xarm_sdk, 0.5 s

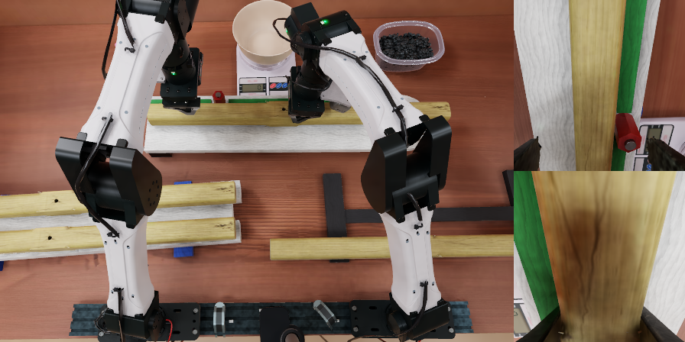R 435 -59 91, -3 16 -99, -100 2 3, 43. L 437 165 161, 2 -1 -100, 100 -2 2, 67. Camera 62 22 783, 32 1 -95, -1 -100 -2
right.set_servo_cartesian([435.2, -59.1, 91.4, 178.2, 9.0, -91.2])
right.set_gripper_position(399)
left.set_servo_cartesian([436.8, 165.1, 160.6, 178.8, 0.3, 88.8])
left.set_gripper_position(624)

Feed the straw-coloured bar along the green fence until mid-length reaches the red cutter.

right.set_servo_cartesian([437.5, -57.4, 91.6, 178.6, 9.4, -92.2])
right.set_gripper_position(633)
left.set_servo_cartesian([436.7, 165.1, 160.4, 178.8, 0.3, 88.8])
left.set_gripper_position(633)
